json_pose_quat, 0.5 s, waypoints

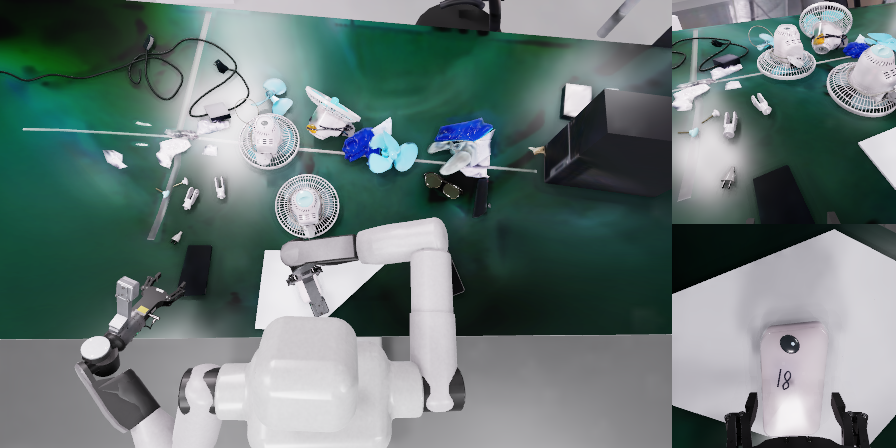R 290 58 58, -1 0 -100, -37 93 1, 70. L 261 432 162, 76 -30 -58, -38 -92 -1, 70. Camera 66 -18 1299, 31 -2 -95, -1 -100 1
{"right": {"position": [0.290, 0.058, 0.058], "rotation": [0.003, 0.187, -0.982, -0.002], "gripper": 0.070}, "left": {"position": [0.261, 0.432, 0.162], "rotation": [0.084, 0.871, -0.176, 0.451], "gripper": 0.070}}

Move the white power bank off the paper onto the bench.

{"right": {"position": [0.292, 0.058, 0.026], "rotation": [0.002, 0.188, -0.982, -0.001]}}
